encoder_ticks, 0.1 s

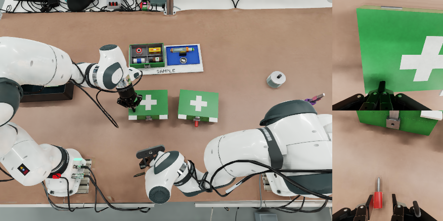R joints 95 34 -1 -111 -50 140 120, 31 99 37, 48 13 -87, 27 -96 1, 35. L joints -42 8 0 -143 -31 135 -21, 256 199 88, -38 -15 -91, 9 -99 13, 0. Camera -99 25 1034, 35 1 -94, 0 -100 -1
3128,2440,2036,782,1477,3642,3408,35,1567,2137,2045,426,1698,3582,1804,0

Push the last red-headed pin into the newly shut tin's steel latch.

3128,2478,2036,818,1485,3643,3423,36,1561,2145,2038,401,1691,3626,1827,0
